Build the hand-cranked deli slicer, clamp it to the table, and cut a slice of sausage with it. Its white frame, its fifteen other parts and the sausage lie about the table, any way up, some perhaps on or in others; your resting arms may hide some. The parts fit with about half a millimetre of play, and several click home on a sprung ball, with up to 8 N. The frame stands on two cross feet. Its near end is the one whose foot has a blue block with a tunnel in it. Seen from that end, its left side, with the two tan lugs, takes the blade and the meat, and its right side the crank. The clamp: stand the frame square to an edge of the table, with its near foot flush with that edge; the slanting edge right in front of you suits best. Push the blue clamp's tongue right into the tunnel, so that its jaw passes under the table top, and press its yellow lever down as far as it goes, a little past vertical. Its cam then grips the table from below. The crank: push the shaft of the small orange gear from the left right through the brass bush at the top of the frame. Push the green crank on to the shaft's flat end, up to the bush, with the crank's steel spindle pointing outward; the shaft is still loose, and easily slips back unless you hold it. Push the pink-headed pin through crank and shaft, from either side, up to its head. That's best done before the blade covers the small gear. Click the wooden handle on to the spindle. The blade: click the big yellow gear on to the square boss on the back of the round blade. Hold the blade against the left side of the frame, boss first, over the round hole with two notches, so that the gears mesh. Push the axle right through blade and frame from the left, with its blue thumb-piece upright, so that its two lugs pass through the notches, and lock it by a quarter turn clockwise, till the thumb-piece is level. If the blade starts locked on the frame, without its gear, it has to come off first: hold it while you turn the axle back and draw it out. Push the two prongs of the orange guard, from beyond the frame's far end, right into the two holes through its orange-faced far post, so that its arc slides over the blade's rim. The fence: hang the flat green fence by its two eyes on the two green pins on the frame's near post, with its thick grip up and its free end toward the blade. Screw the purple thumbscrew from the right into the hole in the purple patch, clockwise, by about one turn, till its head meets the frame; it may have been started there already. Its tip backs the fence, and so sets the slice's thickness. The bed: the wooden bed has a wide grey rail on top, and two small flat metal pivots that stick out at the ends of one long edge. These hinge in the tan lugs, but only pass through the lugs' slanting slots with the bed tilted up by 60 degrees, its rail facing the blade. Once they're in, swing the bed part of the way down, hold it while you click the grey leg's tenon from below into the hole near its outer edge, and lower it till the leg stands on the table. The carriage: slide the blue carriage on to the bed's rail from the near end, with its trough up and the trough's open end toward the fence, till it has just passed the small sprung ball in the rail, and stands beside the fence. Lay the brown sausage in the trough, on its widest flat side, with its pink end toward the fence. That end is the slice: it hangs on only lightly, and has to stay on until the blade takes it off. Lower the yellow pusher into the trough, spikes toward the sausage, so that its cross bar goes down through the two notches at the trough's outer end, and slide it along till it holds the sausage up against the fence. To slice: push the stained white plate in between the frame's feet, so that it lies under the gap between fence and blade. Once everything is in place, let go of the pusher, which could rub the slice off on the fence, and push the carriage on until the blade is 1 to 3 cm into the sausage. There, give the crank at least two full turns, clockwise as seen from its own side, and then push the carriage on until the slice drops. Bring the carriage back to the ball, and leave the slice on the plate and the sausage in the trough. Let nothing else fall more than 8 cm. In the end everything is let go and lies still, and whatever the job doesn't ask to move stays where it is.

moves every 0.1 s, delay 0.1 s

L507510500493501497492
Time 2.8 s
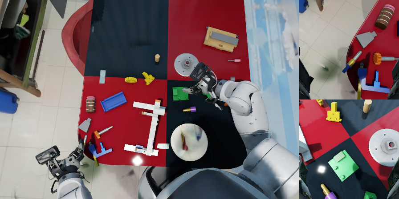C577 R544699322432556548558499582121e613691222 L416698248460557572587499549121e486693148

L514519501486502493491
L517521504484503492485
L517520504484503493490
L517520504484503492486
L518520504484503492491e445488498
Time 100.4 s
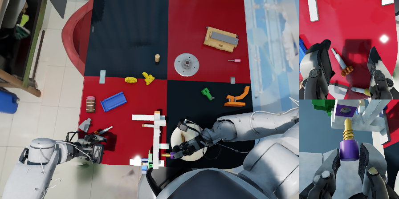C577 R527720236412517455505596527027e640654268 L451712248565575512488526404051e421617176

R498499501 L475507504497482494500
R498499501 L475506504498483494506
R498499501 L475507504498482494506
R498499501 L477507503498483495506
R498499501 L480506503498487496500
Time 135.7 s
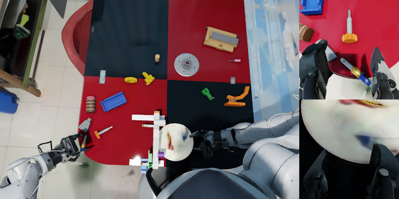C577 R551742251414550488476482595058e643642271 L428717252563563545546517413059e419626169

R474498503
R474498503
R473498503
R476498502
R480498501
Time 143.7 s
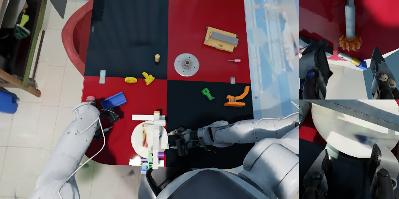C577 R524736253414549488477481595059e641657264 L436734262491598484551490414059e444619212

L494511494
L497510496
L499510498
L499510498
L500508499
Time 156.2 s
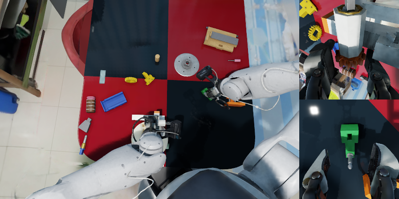C577 R577731315484597519578501563059e619599290 L502709274500587549497549413041e446607212

hold
hold
hold
R498511502500500500494
R497519503500500500494
R498522500
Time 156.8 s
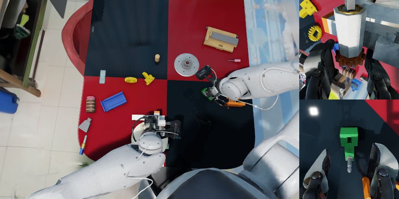C577 R576734317484597520577500563054e620602290 L502709274501587549497549413041e446607212

R499519499
R499512499
R500510499
R500509500
R500509500
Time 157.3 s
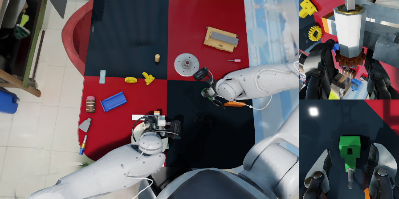C577 R575740317484597519578501563053e621609292 L502709274501587549497549413041e446607212

R500508500
R500508499
R501508499
R501508499
R501506499
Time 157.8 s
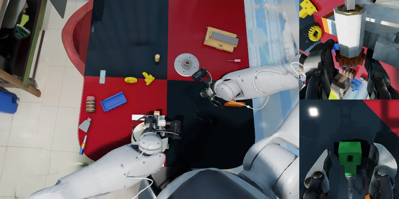C577 R575743318484597519578501563053e621612293 L502709274501587549497549413041e446607212

R501504499
R501502499
R501502499
R501501499
R501501499
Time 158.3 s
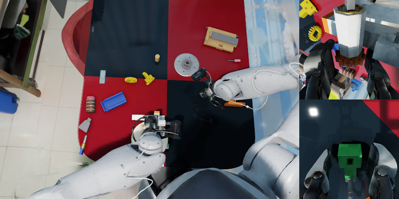C577 R575744318484597519578501563053e622614293 L502709274501587549497549413041e446607212

R501501499
R501501499
R501501499
R501501499
hold
R501501499500499499460
R501500499500499499460
R500500500500500500460
R500500500500500500468
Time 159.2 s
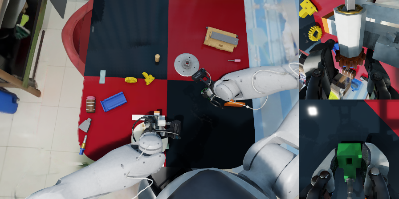C577 R575744318484597519577500563033e621612293 L502709274501587549497549413041e446607212

R500500500500500500468
R500500500500500500468
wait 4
R497479498498501502490
R495458495496503503490
R489460495494506507490
R486474493491508509490
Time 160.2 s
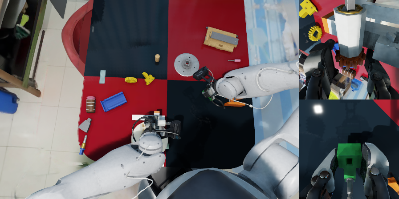C577 R573734315480597513580509559033e622606291 L502709274501587549497549413041e446607212

R487486489488509510490
R486490489488509510490
R487492489489509510490
R486492488488509510490
R487492488488510510490
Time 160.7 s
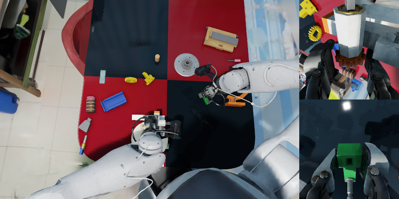C577 R566728307463593496585535540033e625603288 L502709274501587549497549413041e446607212

R487492488488510510490
R487493487488510510490
R486492488488509510490
R486492487488509510490
R486493487488510510490
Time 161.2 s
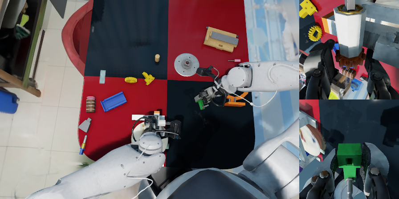C577 R558724300445582484581557515033e628606286 L502709274501587549497549413041e446607212

R487493486487510510490
R487493486487509510490
R487493487488509510490
R486492487488510511490
R486492486487510511490
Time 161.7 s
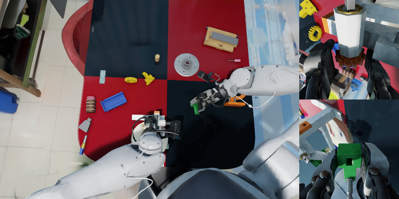C577 R551720293428566478569571487033e631610285 L502709274501587549497549413041e446607212

R487493486487509510490
R486493486487509510490
R486493486488509510490
R487493485487509510490
R487493483486509510490
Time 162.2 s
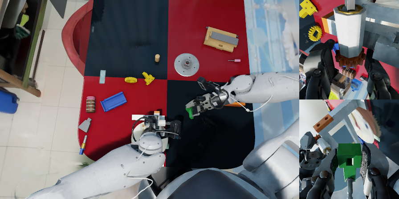C577 R544716287414546479551576459033e633617284 L502709274501587549497549413042e446607212

R486493483487509510490
R486492483487509511490
R486492483486509511490
R486493483486509510490
R486492483487510510490
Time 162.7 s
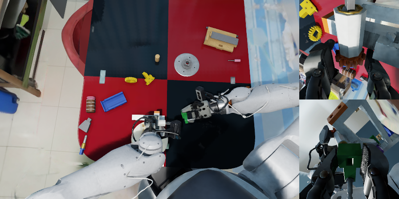C577 R537712280404525486528571435033e636627283 L502709274501587549497549413042e446607212

R486492482487510511490
R487493483487508510490
R489494486489507508490
R491495489492506507490
R495497492495503504490
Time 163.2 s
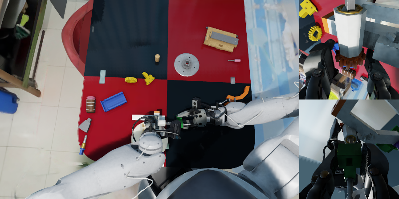C577 R531708274400508497507560420033e638636280 L502709274501587549497549413042e446607212

R496497494495502503490
R495496495495503504490
R495497493495503504490
R495497493496503503490
R496497494496503503490
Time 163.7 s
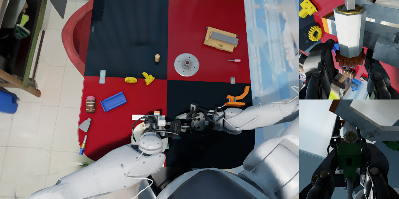C577 R529707272400503502500555416033e638641278 L502709274501587549497549413042e446607212

R496497494496502504490
R497498495496502503490
R498500498
R499500498
R499499498
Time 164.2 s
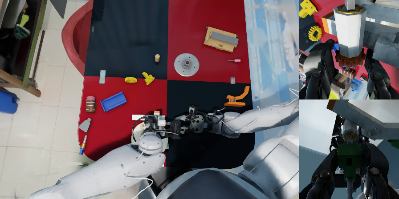C577 R528706271400500505496551414033e639644276 L502709274501587549497549413042e446607212

R500499498
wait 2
R498499499505499500490
R496499499510499500490
R494498500512500500490
R494498501512500500490
R495497501507500500490
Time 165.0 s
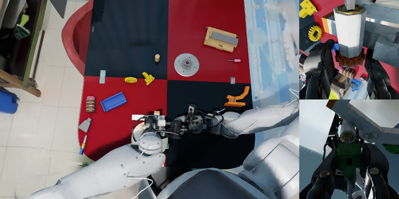C577 R527707270400501504498564423033e639644276 L502709274501587549497549413042e446607212

R497497501
R498497500
R499498501
R499498501
R499498501
R499498501
R499498501
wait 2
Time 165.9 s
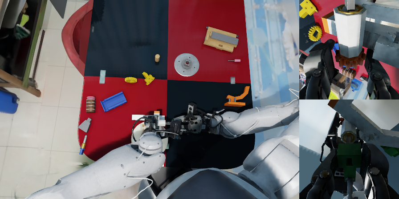C577 R526706270400501504497565424033e639645276 L502709274501587549497549413042e446607212

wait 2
R498500500501500501490
R496500501502500501490
R495501502
R495501501
R495501500
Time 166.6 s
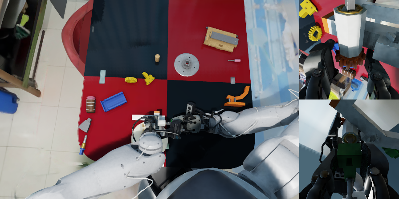C577 R524706271400500504497566425033e638646276 L502709274501587549497549413042e446607212

R494501500
R496500500
R496500500
R494500500
R494500500
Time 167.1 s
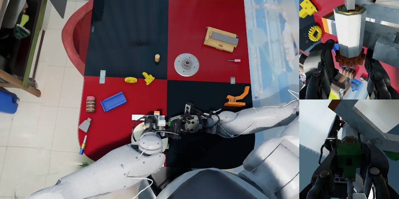C577 R522706271400500504497566425033e638648275 L502709274501587549497549413042e446607212

R494500500
R493500500
R494500500
R495500500
R495500500
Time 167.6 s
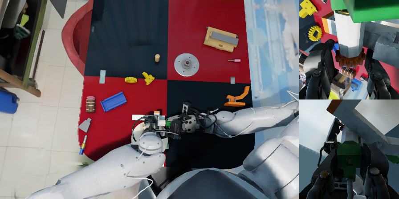C577 R519706271400500504497566425033e638650275 L502709274501587549497549413042e446607212

R495500500
R495500500
R500500500
R500500500
hold
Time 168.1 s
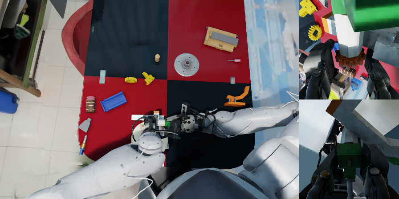C577 R518706271400500504497566425033e638650274 L501709274500587549497549413042e446606212

hold
R500501500500500500515
R500501500500500500515
R500501500500500500513
hold
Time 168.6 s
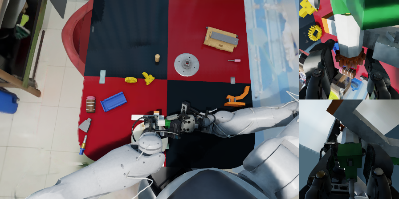C577 R518706271400499504497567425046e638650274 L502709274500587549497549413042e446606212

hold
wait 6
R509500499
R516500499
R518501499
R515501499
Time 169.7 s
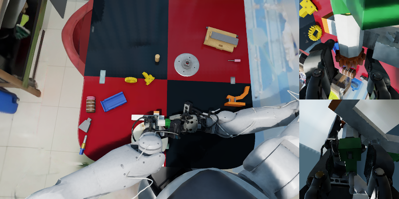C577 R523706271400499504496567426047e638648275 L502709274500587549497549413042e446606212

R512501499
R510501499
R508501499
R507502500
R507501500
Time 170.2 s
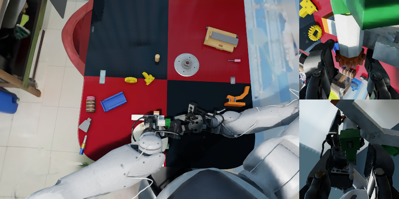C577 R527706271400499504497567425047e639644276 L502709274500587549497549413042e446606212

R507501500
R507501500
R504501500
R502501500
hold
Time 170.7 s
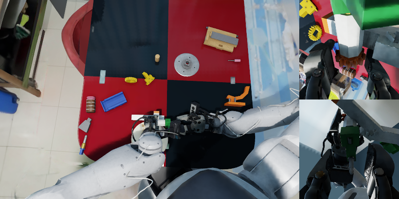C577 R529706271400499504497567425047e638640278 L502709274500587549497549413042e446606212

hold
R508493511
R515486522
R515484525
R515484524
R516483526
R515484525
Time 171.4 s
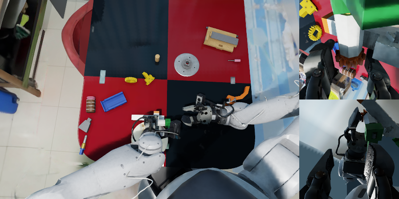C577 R536699281400499504496566425047e636630282 L502709274500587549497549413042e446606212

R516485525
R516483527
R515485526
R515484526
R517483527
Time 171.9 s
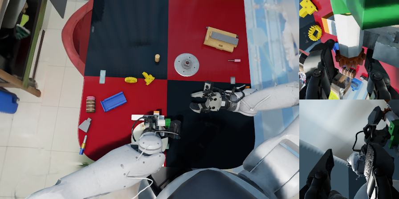C577 R544691294400499504496566425047e632617285 L502709274500587549497549413042e446606212

R516484526
R515484526
R516483527
R516484526
R516483526e504489492
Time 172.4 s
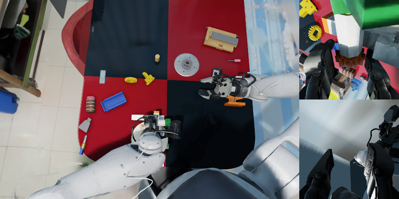C577 R553682308400499504497566425047e630608285 L502709274500587549497549413042e446606212

R515483527e506491490
R514482526
R509489517
R507492513
R507491513e507500492
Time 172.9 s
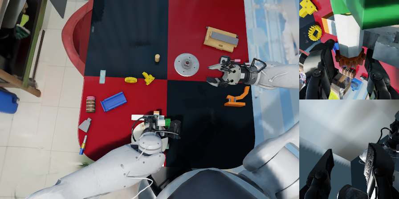C577 R558676317400499503497566425047e631605283 L502709274500587549497549413042e446606212

R507490513e509500491
R506491511
R504494509
R503496507
R502495506
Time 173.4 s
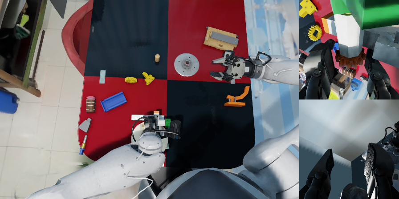C577 R561673322400500504497566425047e633605281 L502709274500587549497549413042e446606212

R502495506e508503493
R502495506e509504491
R502494506
R502496505
R501498502
